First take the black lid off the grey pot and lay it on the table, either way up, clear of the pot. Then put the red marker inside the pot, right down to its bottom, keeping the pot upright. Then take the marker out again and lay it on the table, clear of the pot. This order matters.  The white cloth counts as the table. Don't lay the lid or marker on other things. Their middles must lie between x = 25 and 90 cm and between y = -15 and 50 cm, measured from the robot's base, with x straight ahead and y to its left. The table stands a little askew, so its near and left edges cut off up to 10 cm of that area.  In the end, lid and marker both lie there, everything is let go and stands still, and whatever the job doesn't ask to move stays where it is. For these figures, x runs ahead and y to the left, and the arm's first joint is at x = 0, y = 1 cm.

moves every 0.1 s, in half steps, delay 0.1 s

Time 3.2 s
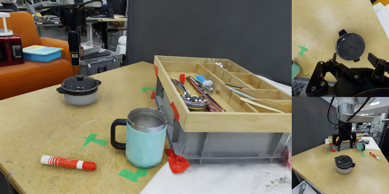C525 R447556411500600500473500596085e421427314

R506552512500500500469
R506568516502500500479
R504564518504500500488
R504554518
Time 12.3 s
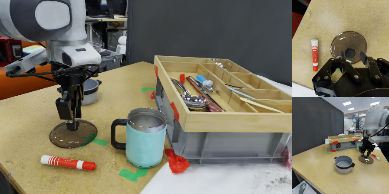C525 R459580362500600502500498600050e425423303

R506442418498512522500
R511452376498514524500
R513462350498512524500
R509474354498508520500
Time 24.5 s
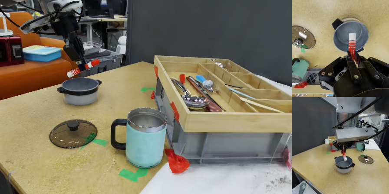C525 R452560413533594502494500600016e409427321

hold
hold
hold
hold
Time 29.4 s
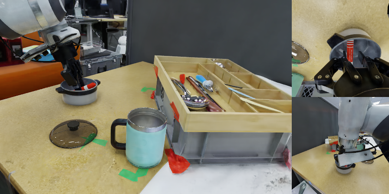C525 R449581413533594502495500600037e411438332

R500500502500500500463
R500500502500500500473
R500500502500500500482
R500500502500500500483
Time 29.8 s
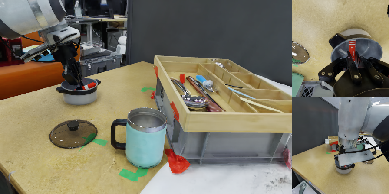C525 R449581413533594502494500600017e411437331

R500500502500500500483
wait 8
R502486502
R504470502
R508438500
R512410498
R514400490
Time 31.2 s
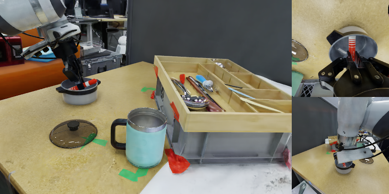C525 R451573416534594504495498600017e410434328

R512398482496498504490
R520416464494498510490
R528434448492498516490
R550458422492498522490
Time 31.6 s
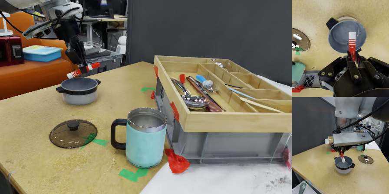C525 R454561415533594504496497600017e411429322

R568476404492496526490
R570494402492496526490
R562502408494496524490
R556520414496496528490
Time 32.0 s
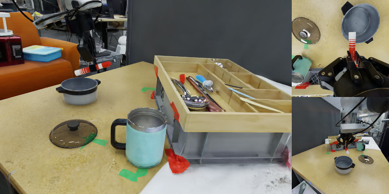C525 R467559401521598501497500600017e417425315

R552532418498494534490
R550566424498494540490
R552596430498494542490
R536620450498496538490
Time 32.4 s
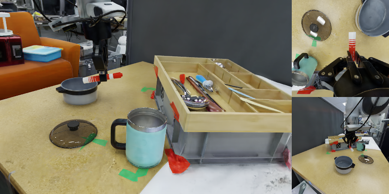C525 R476566388505600500496500600017e425428312

R522630474498496534490
R508614500500496526490
R500598516502496520490
R500570522504496514490
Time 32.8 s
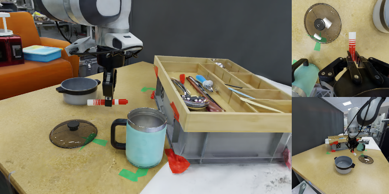C525 R478581384495600498495502600017e433434313

R502552522504498510490
R504536518506498508490
R504526516506498506490
R504520514504498506490
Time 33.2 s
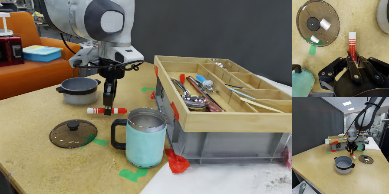C525 R477586385493600498495502600017e437439316

R504516512504498504490
R504512510504498504490
R504512510504498504490
R502512510504498504490
R502512510504498504490
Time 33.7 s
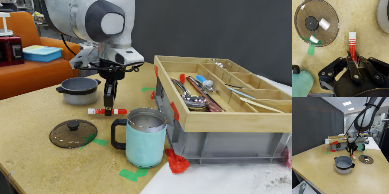C525 R478586386492600498495501600017e437440316

R502512508504498504490
R502510506
R502506504
hold
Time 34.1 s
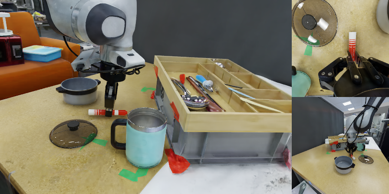C525 R478588387491600500494500600017e438441316

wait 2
R498496498
R498498498
R500498496
R500498496
R500498496
R498498496
R498498498
R498498498
R498498498
R498498498
R498498498
R498498498
R498498498
R498496498500500500528
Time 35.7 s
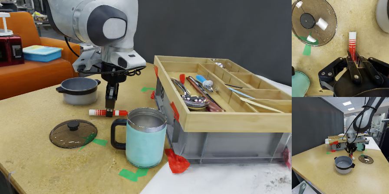C525 R478588387491600500494499600017e439442316

R498496498500500500528
R498496498500500500527
R498494498500500500518
R498480496500500500509
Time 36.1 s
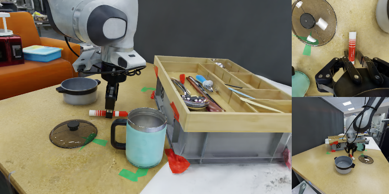C525 R478588387491600500494499600044e438441316

R498466496
R498430496
R498402494
R496388492
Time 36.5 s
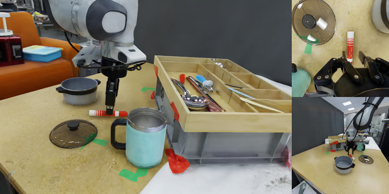C525 R479581388491600501495498600044e436437314

R496384488
R494408486
R494434484
R494466484
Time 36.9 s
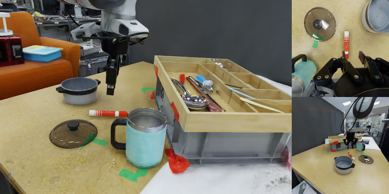C525 R479565388492600501494498600044e431430310

R494488486
R496500488
R496502492
R500500496
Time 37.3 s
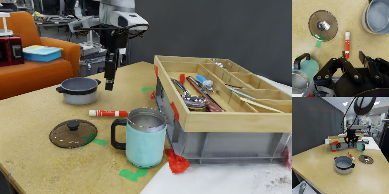C525 R478564387491600501494499600044e429428308

hold
hold
hold
R502498504
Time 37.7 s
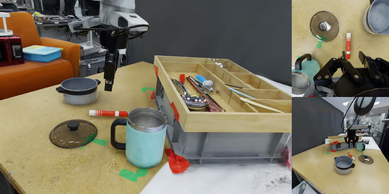C525 R478564386491600500494499600044e430428308

R502498504
R502498504
R502500502
R502500502
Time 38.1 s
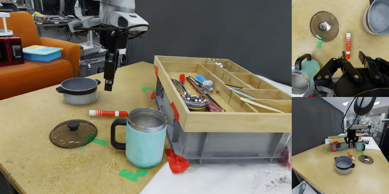C525 R478564386491600500494499600044e430428308

hold
hold
hold
hold
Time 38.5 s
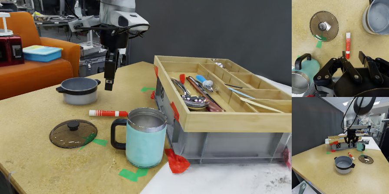C525 R478564386491600500494499600044e430428308

hold
hold
hold
hold
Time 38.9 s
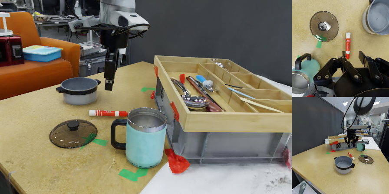C525 R478564386491600500494499600044e430428308

done
